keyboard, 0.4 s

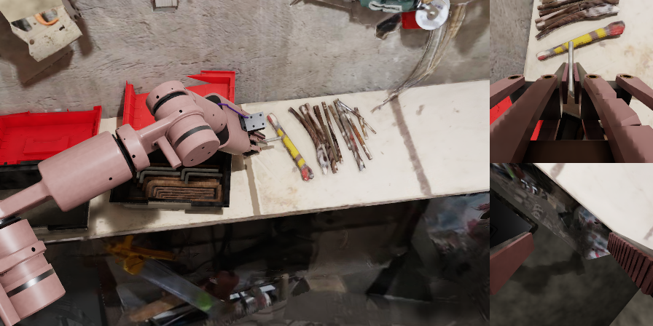R 452 759 384, 0 97 26, 72 -18 67, 81. L 26 834 543, 39 85 36, 24 28 -93, 6. Camera 905, 0 86 51, 100 0 0

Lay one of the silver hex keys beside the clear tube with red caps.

L> d3 f23 w2 x4
